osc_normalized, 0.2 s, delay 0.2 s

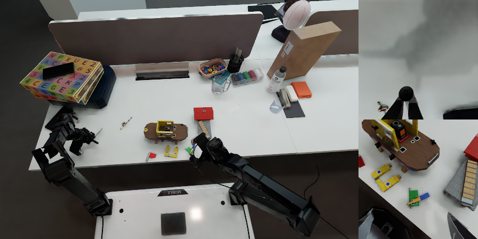R 208 -141 122, 58 44 -69, 59 -81 -1, 88. L 349 397 40, 30 -19 -93, 55 84 1, 6. Camera -124 -36 981, 50 -3 -87, -7 -100 -1

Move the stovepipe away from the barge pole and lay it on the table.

[0.000, 0.000, 0.000, 0.000, 0.000, 0.000, -1.00, -0.011, 0.047, -0.022, 0.001, -0.011, 0.013, 1.00]
